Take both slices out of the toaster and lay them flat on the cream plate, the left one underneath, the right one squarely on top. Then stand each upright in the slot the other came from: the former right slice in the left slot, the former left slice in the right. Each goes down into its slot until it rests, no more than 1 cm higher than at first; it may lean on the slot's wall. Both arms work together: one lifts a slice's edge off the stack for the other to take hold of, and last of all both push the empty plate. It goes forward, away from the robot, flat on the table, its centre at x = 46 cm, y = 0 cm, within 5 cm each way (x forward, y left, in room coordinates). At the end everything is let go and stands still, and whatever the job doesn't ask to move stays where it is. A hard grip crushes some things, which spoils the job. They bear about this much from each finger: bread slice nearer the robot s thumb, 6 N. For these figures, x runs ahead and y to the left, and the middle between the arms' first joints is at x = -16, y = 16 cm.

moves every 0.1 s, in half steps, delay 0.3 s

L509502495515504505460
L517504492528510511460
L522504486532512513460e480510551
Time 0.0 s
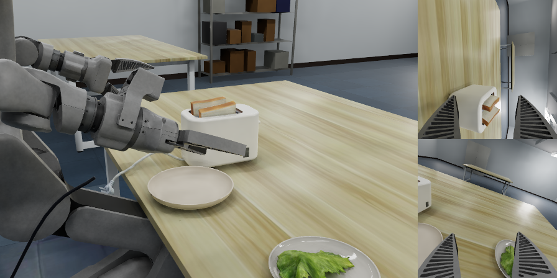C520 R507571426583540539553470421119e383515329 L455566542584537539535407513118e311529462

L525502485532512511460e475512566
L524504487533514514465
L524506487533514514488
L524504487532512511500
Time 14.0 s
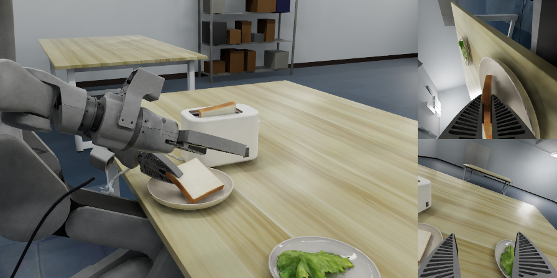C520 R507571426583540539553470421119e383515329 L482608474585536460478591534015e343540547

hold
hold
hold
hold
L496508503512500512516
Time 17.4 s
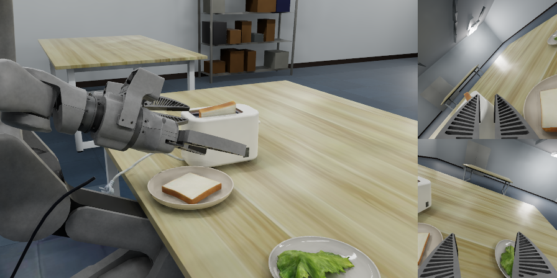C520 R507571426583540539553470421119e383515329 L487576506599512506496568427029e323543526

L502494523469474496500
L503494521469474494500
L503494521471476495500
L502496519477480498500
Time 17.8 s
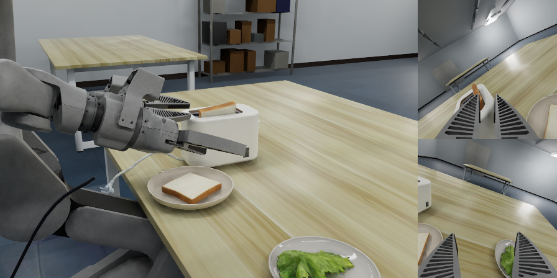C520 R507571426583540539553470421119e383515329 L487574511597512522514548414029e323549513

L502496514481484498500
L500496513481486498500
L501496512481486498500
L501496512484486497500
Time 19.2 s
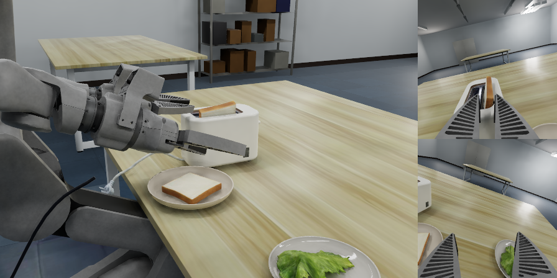C520 R507571426583540539553470421119e383515329 L489573517590517540537521409029e327556494

L532508513
L531508515
L519506511
L515504510
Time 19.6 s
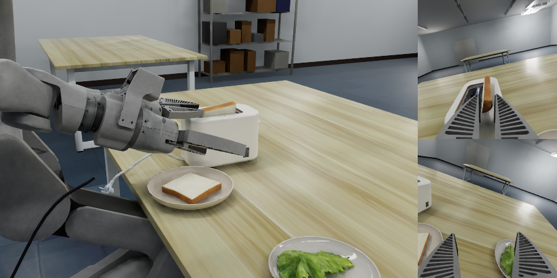C520 R507571426583540539553470421119e383515329 L496577519590516540537520409029e334560495

L514506507
L514506507
L512506508
L510504507
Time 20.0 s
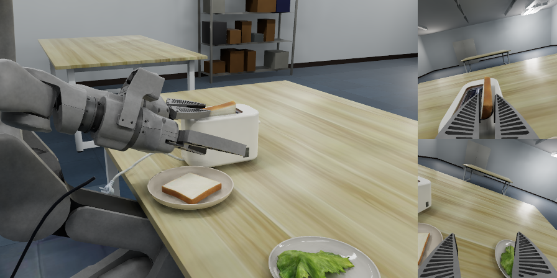C520 R507571426583540539553470421119e383515329 L500577521590516540537520409029e338562496

L509504504
L509506504
L508506506
L506504505
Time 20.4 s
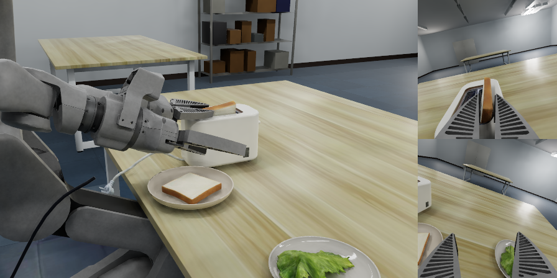C520 R507571426583540539553470421119e383515329 L502578522590516541537521409029e340563496

L504504502
L502504501
hold
hold
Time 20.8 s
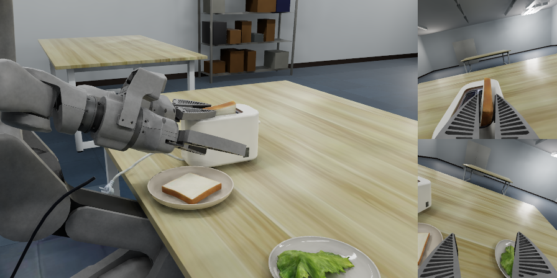C520 R507571426583540539553470421119e383515329 L503578523590516541537521409029e341563496

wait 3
R496504505508502506500 L499502502500500500484
R489508508516504512500 L499502502500500500484
R488506512522504515500 L499502502500500500492
R489506510522504515500e463514527
R492506507520506514500e464516529 L499492497
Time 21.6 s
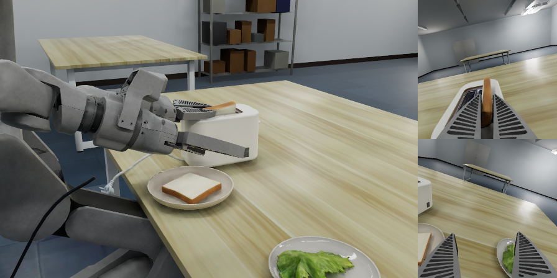C520 R506572427581541541553476418119e381516330 L503579523590516540537521409015e341563496

R492506507522506515500 L500486496
R490506513522504515500 L503460488
R491508509520506514500 L507436481
R498502504512504508500e479512521 L507448490
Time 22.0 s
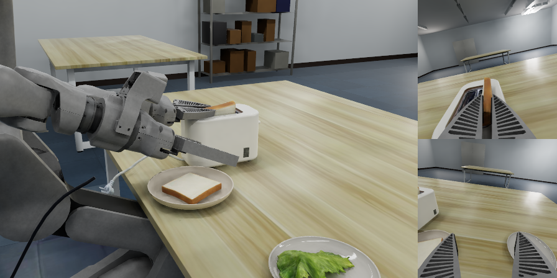C520 R503573429578544544552492415119e376517334 L503578523590516541537520409015e341564496

R496502505512502508500e478512523 L507448490
R492506507515504511500 L508434484
R493506506513504510500 L509432486
R492508507515504511500 L509440486509504495500
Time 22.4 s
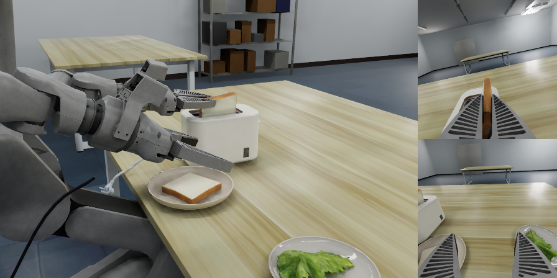C520 R501574432575545548550509414119e372519337 L504569520590517540537521409015e344565495

R489510508518504513500 L509442482517508492500
R489510508520504514500 L508454477525514490500
R491508509522506515500e481512526 L508464477529516485500
R492506507522506515500e479516530 L503484475531520490500
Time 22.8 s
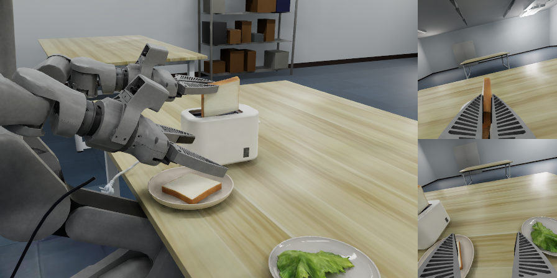C520 R499576433573546551546523414119e369520340 L506557517591513539535525410015e347565497

R489510508519504516500 L498494471530522497500e477476582
R489512508519504516500 L497500465530524501500e480472584
R489510508520504514500 L497504465530526501500
R489510508520506514500 L497504465530526501500
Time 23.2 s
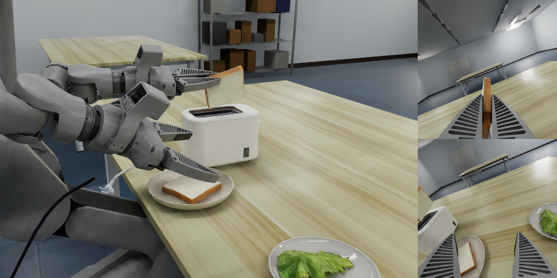C520 R496577436569546556540540418119e366522344 L507553512596500528525541412015e343562509

R491508509521506517500e485514526 L496508463530526503500
R490508511522506515500e487516527 L493508463530526503500
R489510508520504514500 L495506464530526503500
R489510510521504517500 L493508463531526504500
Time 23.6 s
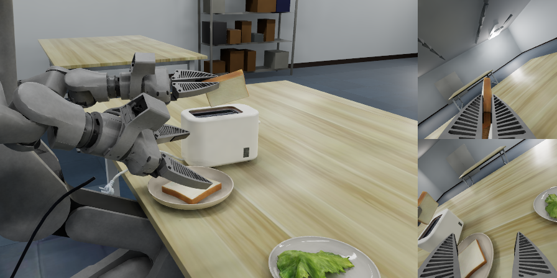C520 R493579438566545560532556424119e364523347 L506555505599498510509558419015e340556524

R491508509519504516500 L493508463531526504500
R489510510520504514500e490514526 L488516464530524503500
R489510510520504514500e488514530 L486520465530524501500
R489510510521506517500 L480530462532524502500
